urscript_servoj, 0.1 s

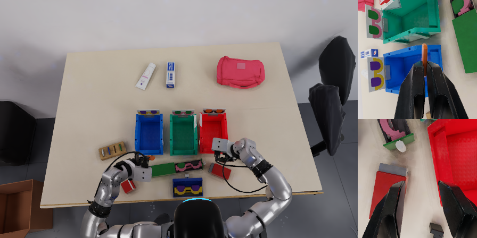R joints -77 -69 64 0 37 41 63, 294 -128 78, 4 45 -89, 98 -19 -5, 35. L joints -11 68 19 -34 -8 11 -64, 256 157 167, 52 -56 -65, -74 8 -67, 4. Camera 33 38 1035, 41 0 -91, 0 -100 0
servoj([-1.3412, -1.2122, 1.1148, -0.0050, 0.6448, 0.7164, 1.0963]) # right
rq_move(145) # right
servoj([-0.1903, 1.1915, 0.3278, -0.5876, -0.1400, 0.1885, -1.1171]) # left
rq_move(244) # left

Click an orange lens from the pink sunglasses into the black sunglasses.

servoj([-1.2269, -1.3869, 1.0986, 0.0536, 0.6599, 0.5872, 1.1054]) # right
rq_move(144) # right
rq_move(255) # left
